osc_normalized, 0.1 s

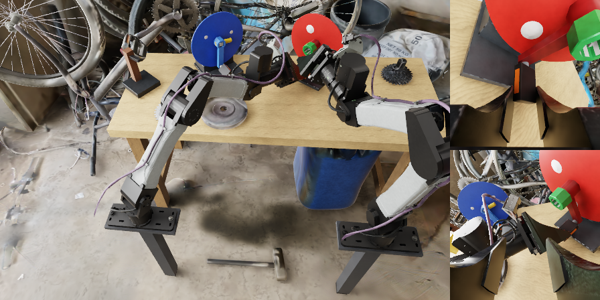R 419 -129 719, 93 36 3, 32 -79 -53, 57. L 513 -123 593, 66 -73 -18, -42 -56 71, 30. Camera -410 -17 1332, 61 12 -78, 12 -99 -6

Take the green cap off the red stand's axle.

[0.025, -0.001, -0.031, 0.165, 0.008, -0.034, -0.32, 0.000, 0.000, 0.000, 0.000, 0.000, 0.000, 1.00]
